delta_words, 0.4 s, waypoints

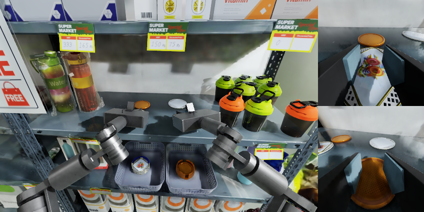R 104 360 554, -30 35 89, 95 0 32, 34. L -106 368 586, 16 32 93, 99 1 -17, 34. Base. Camera 777, 0 50 87, 100 0 0

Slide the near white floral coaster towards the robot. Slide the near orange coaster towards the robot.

R down 8 tipaway 0 close 2 L left 8 down 1 near 2 ccw 1 close 1
